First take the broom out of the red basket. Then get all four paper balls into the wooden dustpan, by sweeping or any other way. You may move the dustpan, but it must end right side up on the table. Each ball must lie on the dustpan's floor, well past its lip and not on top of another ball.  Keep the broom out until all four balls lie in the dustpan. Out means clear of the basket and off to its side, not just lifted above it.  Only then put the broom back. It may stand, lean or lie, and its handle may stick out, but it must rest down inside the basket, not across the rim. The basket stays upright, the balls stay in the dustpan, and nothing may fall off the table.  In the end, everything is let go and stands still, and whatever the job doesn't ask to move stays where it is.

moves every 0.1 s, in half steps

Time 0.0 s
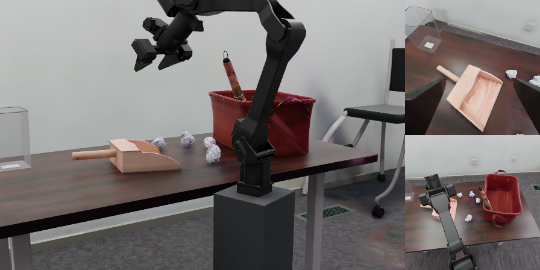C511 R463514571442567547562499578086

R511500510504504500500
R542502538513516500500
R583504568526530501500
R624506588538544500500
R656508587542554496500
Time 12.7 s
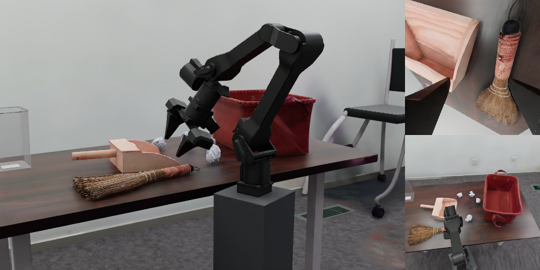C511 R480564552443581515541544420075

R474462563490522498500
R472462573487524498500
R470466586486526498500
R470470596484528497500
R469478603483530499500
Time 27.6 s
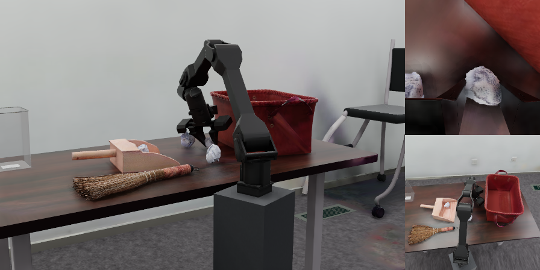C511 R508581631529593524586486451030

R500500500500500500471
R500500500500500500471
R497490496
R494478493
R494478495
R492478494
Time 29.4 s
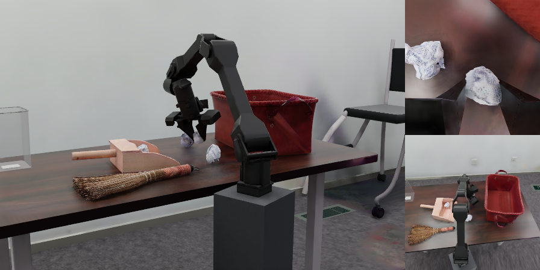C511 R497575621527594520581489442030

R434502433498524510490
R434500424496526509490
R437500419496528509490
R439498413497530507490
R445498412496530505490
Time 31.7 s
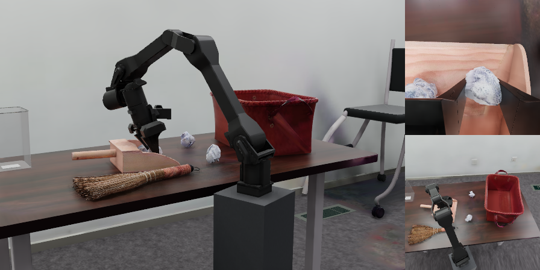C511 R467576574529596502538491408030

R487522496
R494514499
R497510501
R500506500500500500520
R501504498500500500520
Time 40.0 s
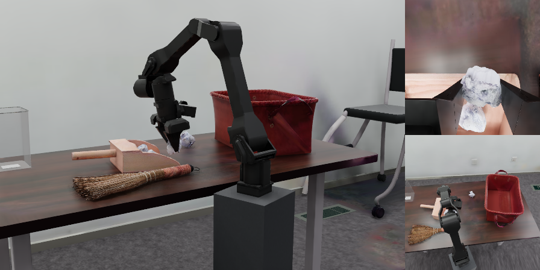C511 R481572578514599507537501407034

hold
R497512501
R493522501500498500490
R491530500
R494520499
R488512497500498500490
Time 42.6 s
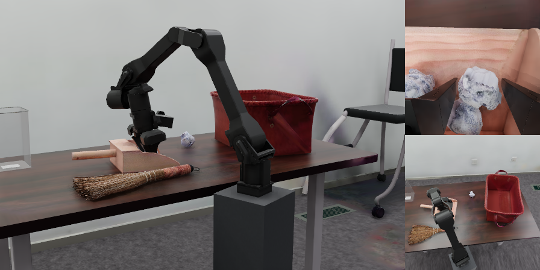C511 R465579573514599507539501408054

hold
hold
hold
hold
R498488499
R498476499
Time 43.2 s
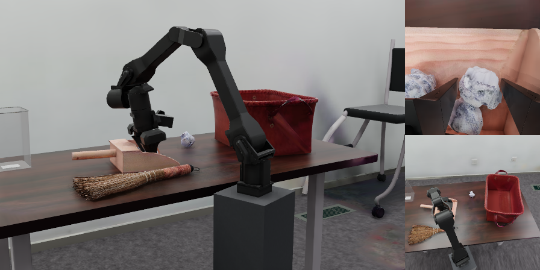C511 R464578573514599507539501408053

R496470500
R496472498
R496472498
R496470498
R497472496
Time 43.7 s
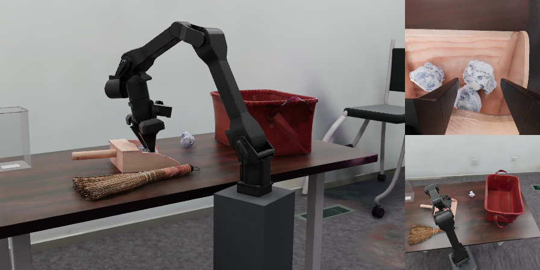C511 R464571573514599507540501408053

R497470496
R498472499
R498480499500500500522
R498488499500500500522
R498494499500500500512
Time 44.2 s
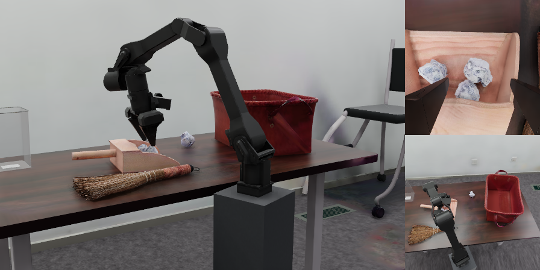C511 R463566572514599507540501408077

hold
hold
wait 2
R499500515501506503500
R501500554503520508500
R506502605506538516500
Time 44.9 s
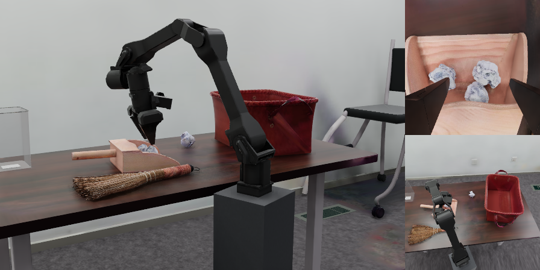C511 R463566579512599507531503405077

R519500651510552525500
R542500682513562528500
R570498693515566529500
R592498688516564527500
R603496664517558526500
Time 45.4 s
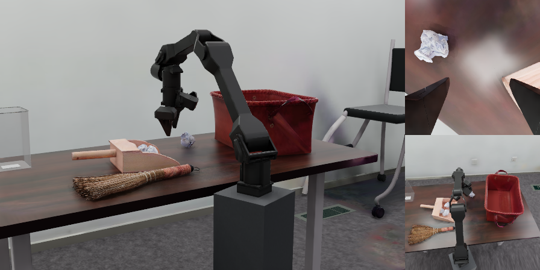C511 R479567623495598518476516404077

R595498627515544520500
R561498576510526511500
R524498529503510504500
R503498504
hold
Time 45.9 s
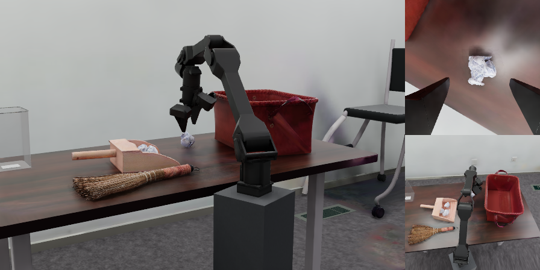C511 R490567636492597524459519411077

hold
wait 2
R495512502
R489524504
R488528506
R492522503
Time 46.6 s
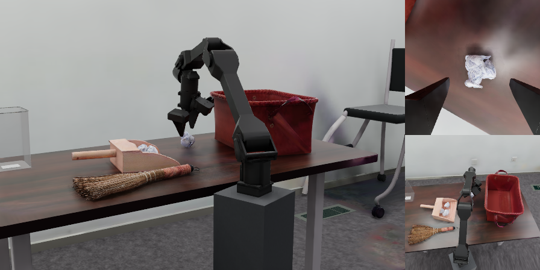C511 R488571636492597524459519411077

R494520504
R495524506
R495528506
R497520505
R499518506
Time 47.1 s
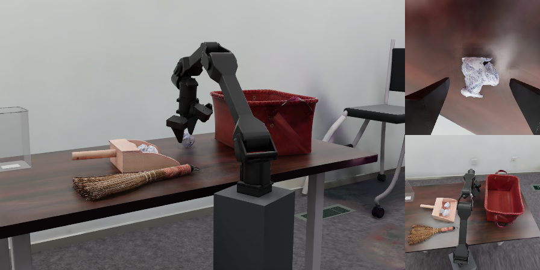C511 R487576637492597524459519411077

R499518506
R499520506
R500518504
R499512502
R501508503
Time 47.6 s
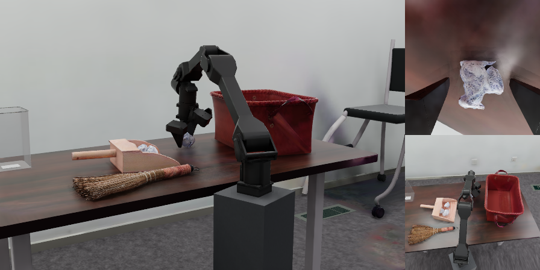C511 R486580638492597524459519411077

R499508502
R499504502500500500460
R500500500502500501460
R502498501502500501460
R500500500500500500460
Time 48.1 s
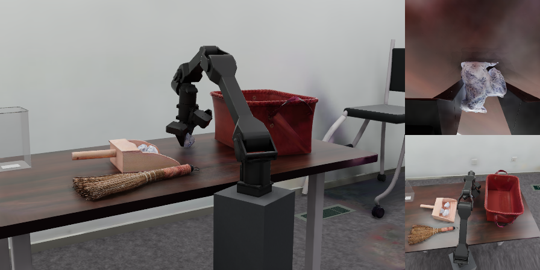C511 R486581639492597525459519411033

R500500500500500500467
R500498500500500500468
R500500500500500500468
R499500502500500500468
R502488496
R503476495
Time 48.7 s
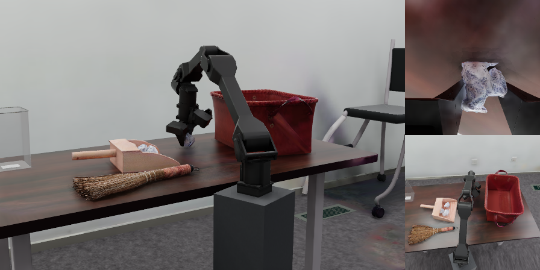C511 R487580638492597524459519411033

R503480495
R502478496
R503474495
R503478495
R501488498
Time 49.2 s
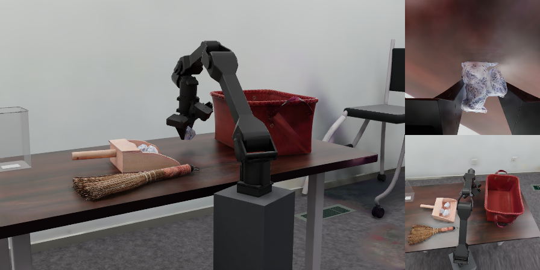C511 R487575637492597525459519411033

hold
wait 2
R496498494500496500490
R484496477498486499490
R471494455498474499490
R459490436500460500490
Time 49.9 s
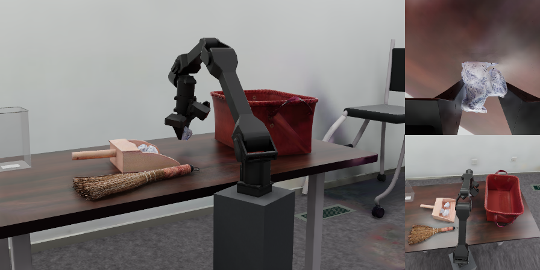C511 R483574631489597522470518406033

R455490419500452500490
R454490405500446500490
R460494394500444500490
R465496392500444500490
R473500399500448500490
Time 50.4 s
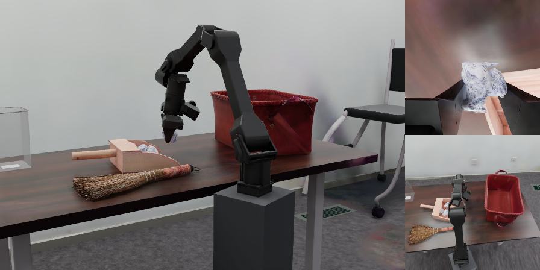C511 R473571607479597514515518403033

R482502412502456501490
R491504431502466501490
R496502456502480501490
R498500481500492500490
hold
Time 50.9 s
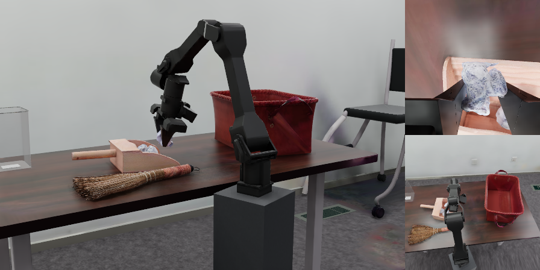C511 R471572595476596510535519408033

hold
hold
hold
R497512501
R496524500500498500490
R494530499
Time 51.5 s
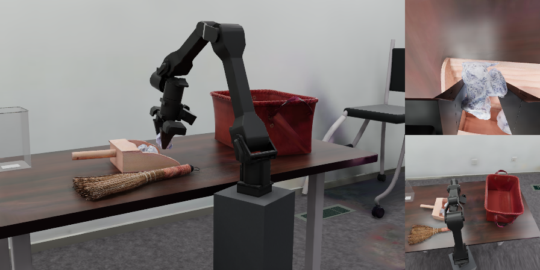C511 R470574595476596510535519408033

R494522499500498500490
R487516496
R479512492
R479512492500498500490
R479504492
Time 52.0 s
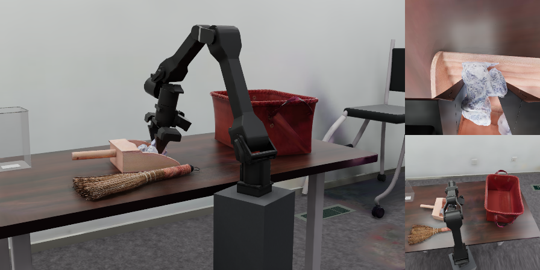C511 R466578593475596509536518409033

R476498491
R472496489
R479498492
R481498493
R478498490
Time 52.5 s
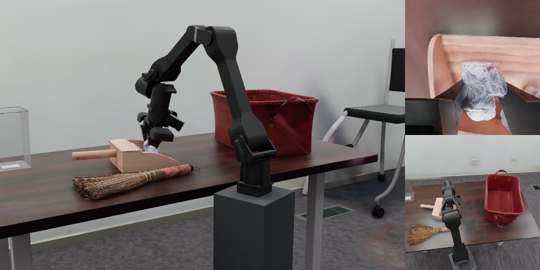C511 R460578591475596510537518409033

R474498490
R479498492
R479498492
R477498491
R472498489
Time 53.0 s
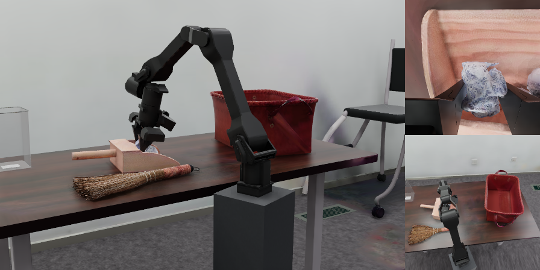C511 R454577589476597510537518409033

R479498492
R498506499
R513514506
R513512504500500500520
R505504503502500501520
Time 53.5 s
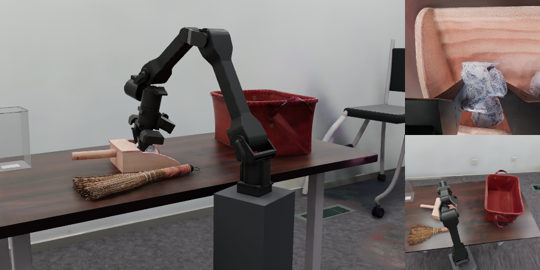C511 R455579589476597510536518409042

R500500500502500501519
hold
hold
hold
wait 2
R503490499
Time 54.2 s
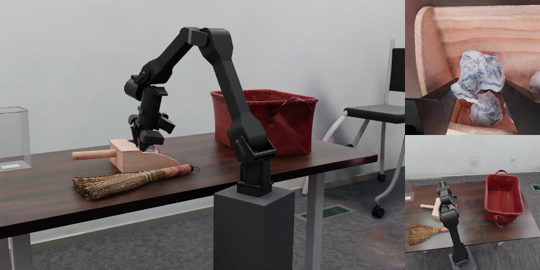C511 R454579589475596510536519409051

R504476500
R504470500
R504470500
R504470497
R505472498
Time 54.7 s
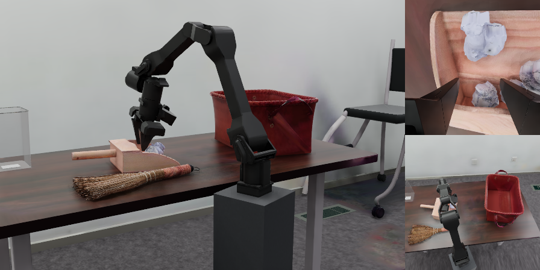C511 R456572588475596510536519409051

R505472498
R504470497
R504470497
R503480499500500500524
R502488501500500500524
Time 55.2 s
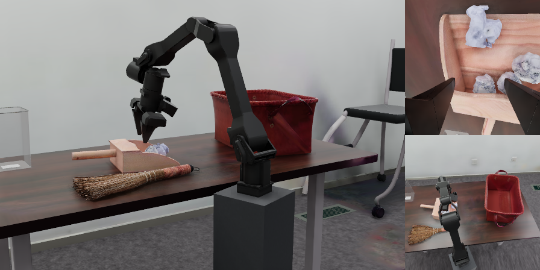C511 R456566588476596510536519409071

R500496500500500500513
hold
hold
hold
R506500505497502496500
R524500516493508488500
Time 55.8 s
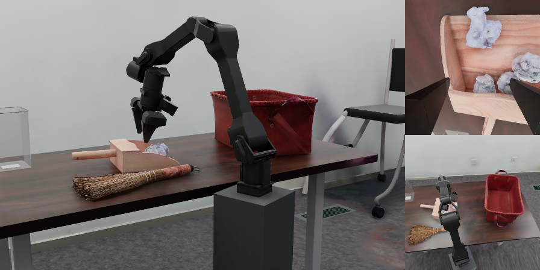C511 R457566588477597509536517408076

R544500528487516476500
R557500534485518471500
R555500528486516473500
R539498516491512482500
R517500506495506491500
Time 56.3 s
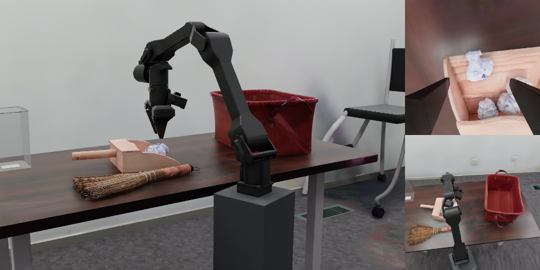C511 R469565594497600501526501403076

hold
hold
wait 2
R500512500
R500524500
R500532500
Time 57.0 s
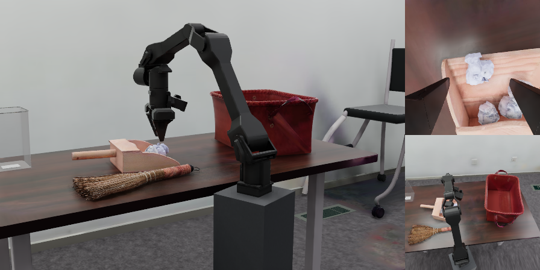C511 R469568594498600500526501403076

R500522500
R500520500500500500495
R500522500500500500495
R500528500
R500520500
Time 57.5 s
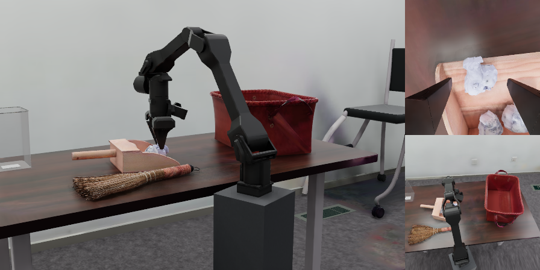C511 R469574594498600500526501403070

R502520501
R500518500
R500520500
R500520500
R500512500
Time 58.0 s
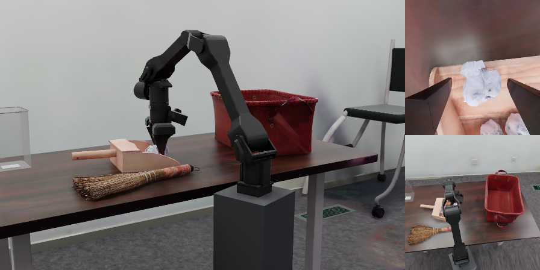C511 R469578594498600500526501403070

R500506500
R500506500
R501504498500500500460
R501504498500500500460
R500500500500500500460
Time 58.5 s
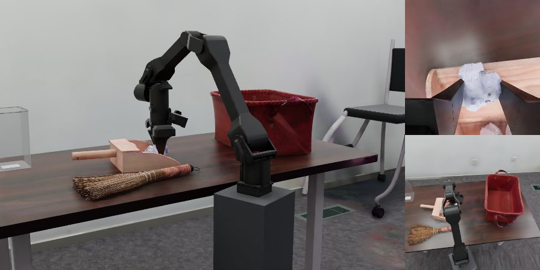C511 R469580594498600500526501403036

R500500500500500500464
R500500500500500500466
R500500500500500500466
R500500500500500500466
R500488500
R500476500
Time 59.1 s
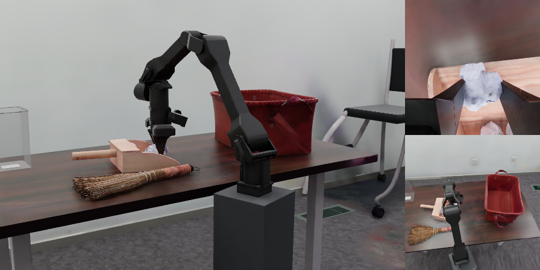C511 R469578594498600500526501403035

R500478500
R500478500
R500474500
R500480500
R500490500
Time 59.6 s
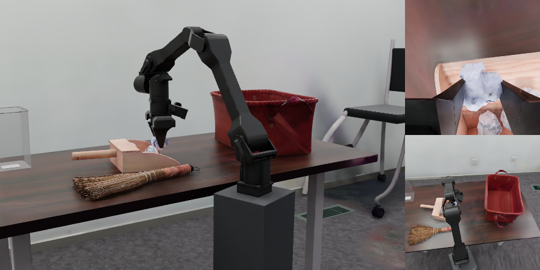C511 R469573594498600500526500403034

hold
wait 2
R487498496500492500490
R462496486500478500490
R455494483499474502490
R476496491499484502490
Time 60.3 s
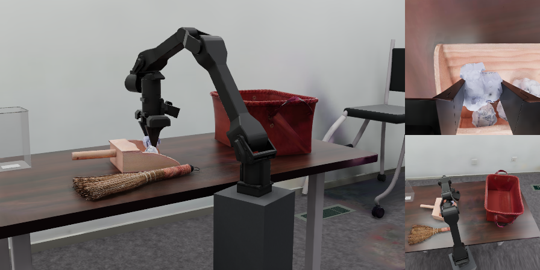C511 R463572592497600500538501407034

R496500500
hold
hold
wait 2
R494510495
R486518493
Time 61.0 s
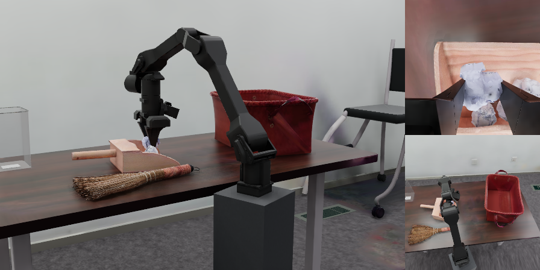C511 R462573592497600500538501408034

R482524491
R491516496
R487512494
R482514491
R477512491
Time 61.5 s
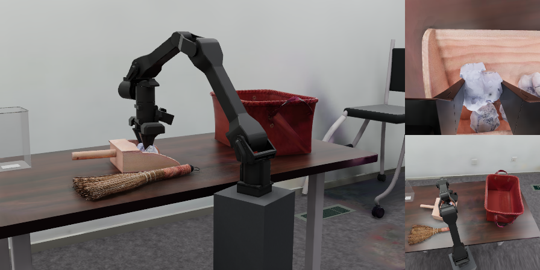C511 R458578590497600499539500408034

R476504491
R476496491
R472492489
R481494493
R500506500
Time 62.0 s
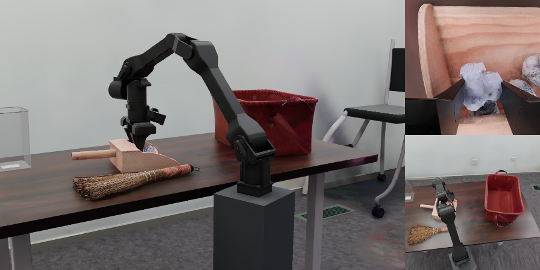C511 R453577588497600500538501408034

R514516507
R511512505
R504504502500500500520
R499500497500500500520
R500498500500500500519
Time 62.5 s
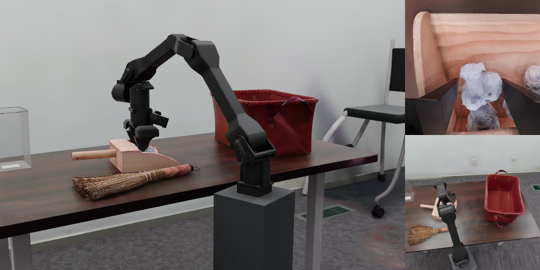C511 R455579588498600499538500408054

hold
hold
hold
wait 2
R500488500
R500476500
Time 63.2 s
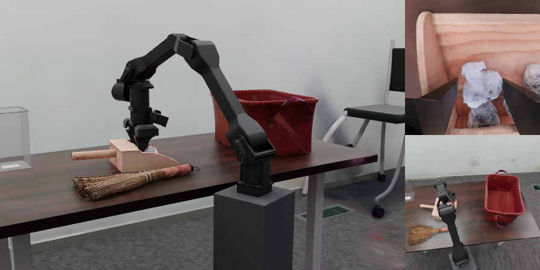C511 R455578589497600500538501408053

R500470500
R500474500
R500474500
R500474500
R500472500
